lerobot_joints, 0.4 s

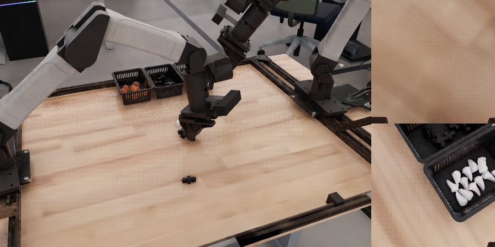R joints -27 72 46 -30 0 0, 152 -224 119, 29 46 -84, 84 -54 0, 38. L joints -7 143 118 -57 10 49, -13 -26 18, -18 -15 -97, -62 78 0, 31. Camera -727 264 595, 77 -29 -57, -35 -94 0
{"right_j1.pos": -26.7, "right_j2.pos": 72.4, "right_j3.pos": 45.7, "right_j4.pos": -30.3, "right_j5.pos": 0.0, "right_j6.pos": -0.2, "right_grip.pos": 51, "left_j1.pos": -7.4, "left_j2.pos": 142.6, "left_j3.pos": 118.1, "left_j4.pos": -56.6, "left_j5.pos": 10.2, "left_j6.pos": 48.9, "left_grip.pos": 42}

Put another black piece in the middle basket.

{"right_j1.pos": -26.7, "right_j2.pos": 72.4, "right_j3.pos": 45.7, "right_j4.pos": -30.3, "right_j5.pos": 0.0, "right_j6.pos": -0.2, "right_grip.pos": 53, "left_j1.pos": -7.4, "left_j2.pos": 142.6, "left_j3.pos": 118.2, "left_j4.pos": -56.5, "left_j5.pos": 10.3, "left_j6.pos": 49.0, "left_grip.pos": 0}
